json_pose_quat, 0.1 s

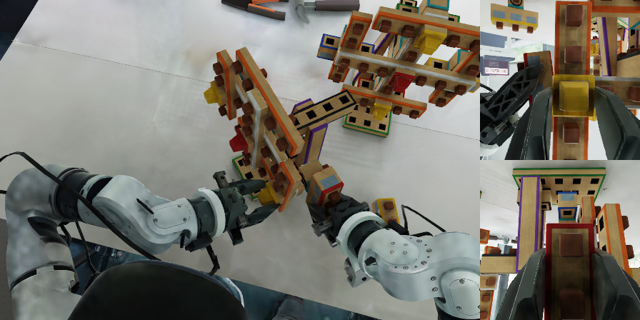R 258 -119 171, 54 42 -73, -62 78 -2, 31. L 242 -38 191, 55 -68 -49, 78 63 0, 31. Camera 90 -33 687, 37 9 -92, 24 -97 0
{"right": {"position": [0.258, -0.119, 0.171], "rotation": [0.349, -0.310, 0.877, 0.115], "gripper": 0.031}, "left": {"position": [0.242, -0.038, 0.191], "rotation": [0.456, 0.373, 0.778, -0.219], "gripper": 0.031}}

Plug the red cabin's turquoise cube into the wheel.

{"right": {"position": [0.244, -0.105, 0.170], "rotation": [0.335, -0.329, 0.870, 0.148], "gripper": 0.000}, "left": {"position": [0.245, -0.040, 0.195], "rotation": [0.466, 0.362, 0.776, -0.223], "gripper": 0.000}}
